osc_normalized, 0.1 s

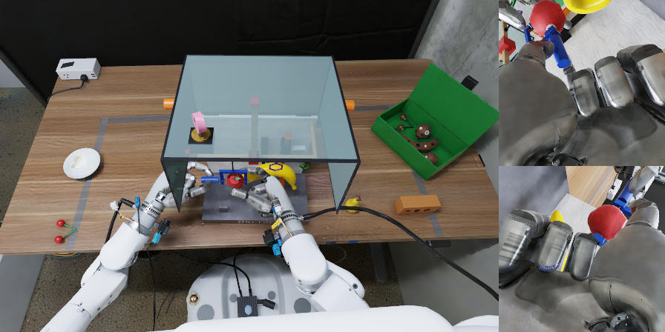R 399 42 168, 33 89 -31, -77 44 46, 66, tips -71 -128 231, -69 -206 231, -28 -145 132, -7 -147 129, 13 -153 122. L 412 102 178, -3 -100 -8, 99 -2 -10, 9, tips -62 158 214, -64 177 216, -33 152 123, -12 153 120, 8 160 113. Camera 33 31 868, 51 -3 -86, -7 -100 0

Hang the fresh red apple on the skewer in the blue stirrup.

[0.000, 0.000, 0.000, 0.000, 0.000, 0.000, -0.43, 0.000, 0.000, 0.000, 0.000, 0.000, 0.000, 0.000, 0.000, 0.000, 0.000, 0.000, 0.000, 0.000, 0.000, 0.000, -0.007, -0.021, -0.001, 0.000, 0.000, 0.000, 1.00, 0.000, 0.000, 0.000, 0.000, 0.000, 0.000, 0.000, 0.000, 0.000, 0.000, 0.000, 0.000, 0.000, 0.000, 0.000]
